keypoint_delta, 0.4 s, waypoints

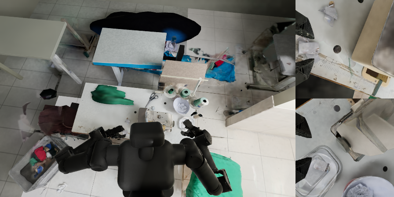R 316 1315 181, -24 94 26, 73 0 68, 42. L -230 1403 170, 47 87 16, 33 0 -94, 43. Camera 1451, -1 94 34, 100 1 0

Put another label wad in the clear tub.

R501500485497499480489500500 L500500500501500495499500504
